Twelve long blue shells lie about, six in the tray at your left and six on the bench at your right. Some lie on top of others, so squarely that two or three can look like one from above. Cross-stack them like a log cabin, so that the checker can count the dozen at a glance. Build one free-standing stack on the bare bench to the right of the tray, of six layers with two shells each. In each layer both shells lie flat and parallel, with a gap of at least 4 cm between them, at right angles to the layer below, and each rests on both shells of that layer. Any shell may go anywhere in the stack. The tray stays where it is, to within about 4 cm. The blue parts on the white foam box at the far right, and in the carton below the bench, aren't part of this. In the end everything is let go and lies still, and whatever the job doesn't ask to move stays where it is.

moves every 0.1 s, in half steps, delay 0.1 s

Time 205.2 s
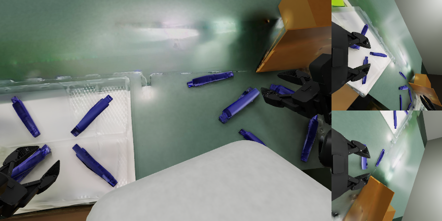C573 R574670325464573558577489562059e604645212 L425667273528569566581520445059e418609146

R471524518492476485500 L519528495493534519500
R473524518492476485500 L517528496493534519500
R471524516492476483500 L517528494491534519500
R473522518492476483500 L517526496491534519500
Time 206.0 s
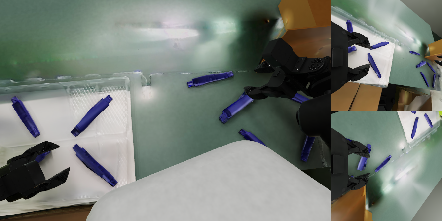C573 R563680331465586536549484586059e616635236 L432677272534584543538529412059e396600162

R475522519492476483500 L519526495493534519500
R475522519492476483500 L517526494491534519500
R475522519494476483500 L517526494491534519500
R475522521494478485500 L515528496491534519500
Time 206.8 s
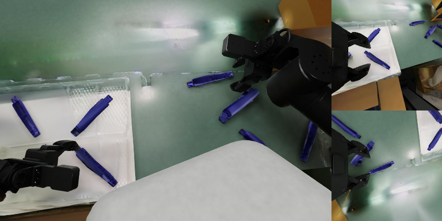C573 R553690337477596516514487598059e612628259 L438688270524595520486523404059e381591190

R473520518492478485500 L515526496493536519500
R475522521492476483500 L513526494491534519500
R475522521492476483500 L513526496491534519500
R477520519494480485500 L512524498493532519500
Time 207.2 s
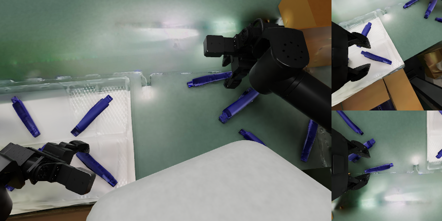C573 R548695340486599507496492600059e604626268 L441692269515598510461515409059e379587209

R482516516496484487500 L511522495493528517500
R486512512495486489500 L509518495494522513500
R491506509497492495500 L504510499497512506500
R493504509499494496500 L502508500497510506500
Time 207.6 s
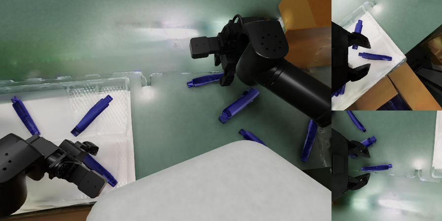C573 R544698343494600502484497599059e597624274 L443696269506600504444506417059e381584225

R493506507497492495500 L502508498497510506500
R491506505497492495500 L504508501499512506500
R493506505499494496500 L504508501499510506500
R493506505499494494500 L504508499497510506500
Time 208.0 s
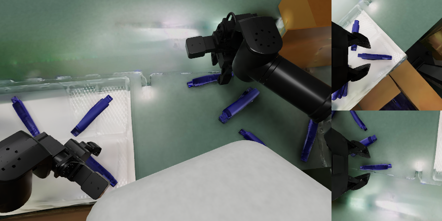C573 R543699344496600501480499598059e595624276 L444698269503600503439504421059e382583230

R491506505499494494500e487484518 L502508498497510506500
R493504507499494496500e490482517 L502506502499508506500
R499500508 L502504500
R499498504
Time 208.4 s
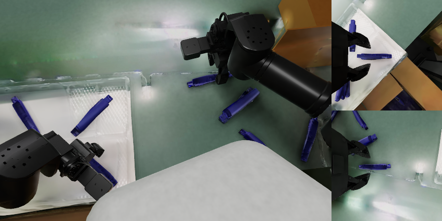C573 R542700345500600499476500597059e592622279 L444699268499600501434500425059e384583234

hold
hold
L496528501
L492558501
L486566498
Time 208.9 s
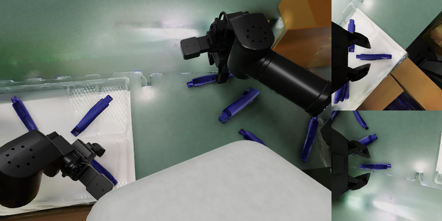C573 R541700345500600500476500597059e592621279 L444702269499600502434501425059e385584236

L490560497498498500500
L494542497
L498526498
L500512500500500500460
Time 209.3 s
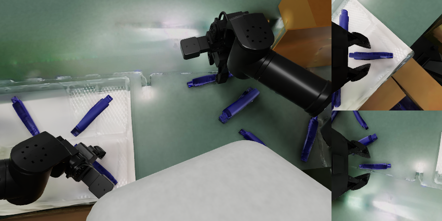C573 R541700345500600500476500597059e592621279 L443713269499600501435500424059e387588240

L500504500500500500460
L500500502500500500460
L500500502500500500467
L500500502500500500467
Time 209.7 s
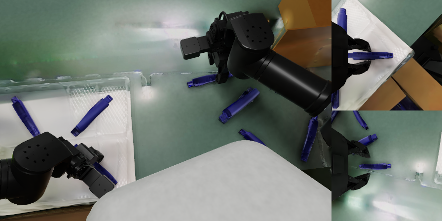C573 R541700345500600500476500597059e592621279 L443713268499600501435500424034e387589241

L500500500500500500467
L500482500
L500462500
L531462509
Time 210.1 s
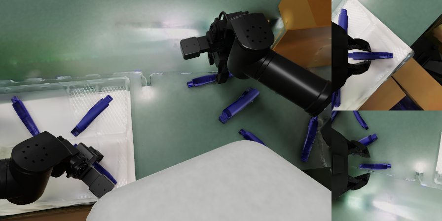C573 R541700345500600500476500597059e592621279 L443711268499600501435500424034e387588241

L559470512500498500490
L569476514
L571486512
L573494512500500498490
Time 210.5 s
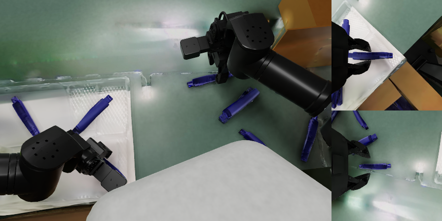C573 R541700345500600500476500597059e592621279 L452706271498600501436499423034e391588247

L575498513
L577498513500500498490
L577498515500498500490
L575498515
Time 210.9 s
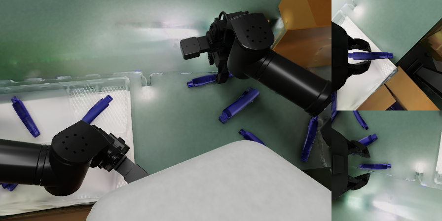C573 R541700345500600500476500597059e592621279 L466705274499600501437500423034e400593257

L575498515
L575500515500498500490
L573498514
L575498515
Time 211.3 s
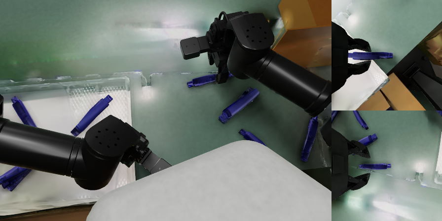C573 R541700345500600500476500597059e592621279 L480705277498600501438499422034e411599266

L571498514500498498490
L565500513
L543500508
L535504507
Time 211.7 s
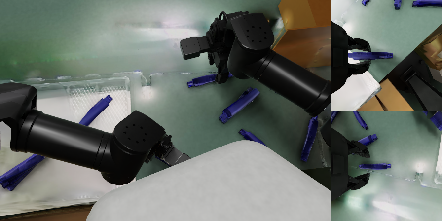C573 R541700345500600500476500597059e592621279 L493705279499600501438500421034e422603271

L529508506
L528508504
L522506503
L518504503500498500490
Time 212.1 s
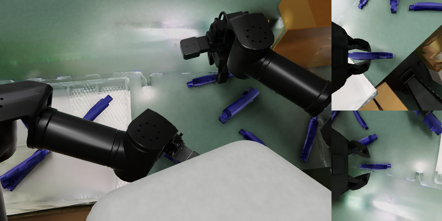C573 R541700345500600500476500597059e592621279 L499706281499600501438500421034e427605272

L516504504
L512504502
L510504501
L510504501
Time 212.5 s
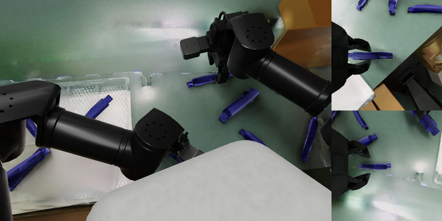C573 R541700345500600500476500597059e592621279 L502707281499600501439500421034e430606273

L510502501
L510502499
L504502499
hold
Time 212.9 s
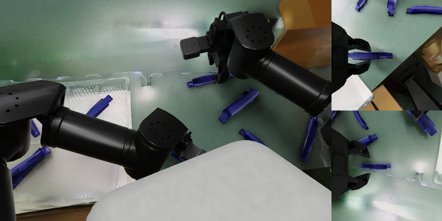C573 R541700345500600500476500597059e592622279 L503707282499600501439500421034e432607273

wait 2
R497530504500498500500 L498514500
R495558505500496500500 L498528500
R500570500 L500534498
R502566498498498500500 L500530498
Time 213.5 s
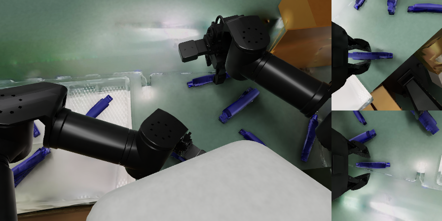C573 R540706346499600500474500596059e590623279 L503710282499600501439500421034e433608273

R502544498 L500520500
R505530497 L500514500
R504516499498502500460 L500506500500500500520
R505510497498502500460 L500504498500500500520
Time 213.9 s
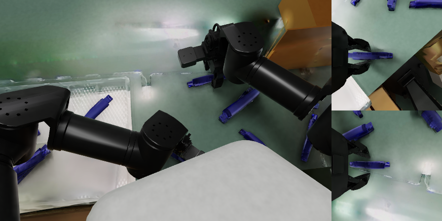C573 R540714346499600500473500596056e587625278 L503714282499600501439500420034e433610272

R504504499500500498460 L500502498500500500518
R502502498500500498467 L500500500500500500508
R502502498500500500469
R502502498500500500469
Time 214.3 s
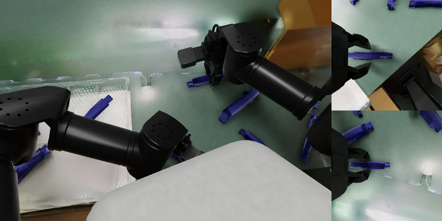C573 R540714346500600499473500596032e586625278 L503714282499600501439500420053e433610272

R502502498500500500469
hold
R502484498 L500482500
R502466498 L500464502
R495462493500484500490 L487460508502514500500
R488466488502466500490 L471468516502526500500e461460503
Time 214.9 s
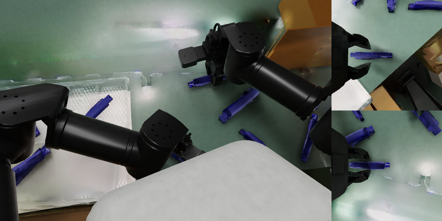C573 R540711345500600499471501596032e589624278 L503710282499600501438500422053e432608273

R487480478502460500490 L455480520500530502506e452458497
R488486474502458500490 L451488519500528500506
R486490474500458500490 L448492523502528500500
R486490474500460500490 L448494523500528502500
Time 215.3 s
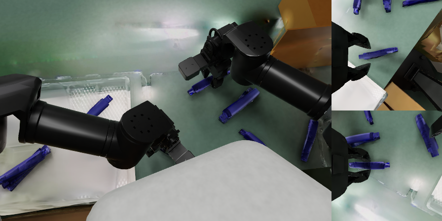C573 R538708340499600499445501584032e594622278 L496706285500600501423501436057e424600273

R486492474500460498490 L448496523500530502500
R486492474502460498490 L446496527502530502500
R486494474502460500490 L446496525502528502500
R486494474502460500490 L448496525500528500500
